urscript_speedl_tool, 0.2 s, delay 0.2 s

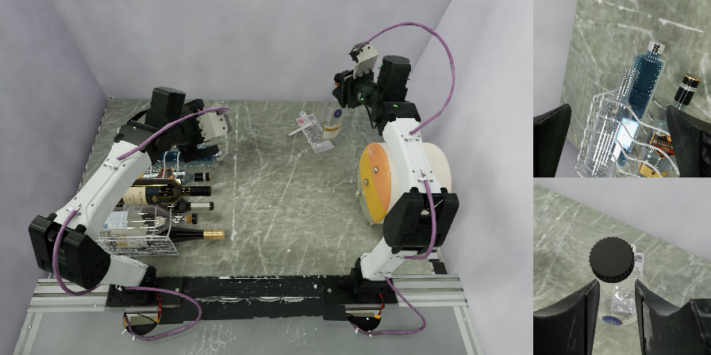R 230 618 677, -45 32 83, 87 -5 49, 30. L -168 676 554, 40 65 65, 32 56 -76, 87. Camera 931, 3 85 52, 100 -4 0

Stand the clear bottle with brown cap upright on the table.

speedl(in_tool([0.011, 0.069, 0.047, -0.42, 0.03, 0.15]), a=5) # right
rq_move(255) # right
speedl(in_tool([-0.134, -0.033, 0.010, 0.09, -0.33, 0.24]), a=5) # left
rq_move(0) # left
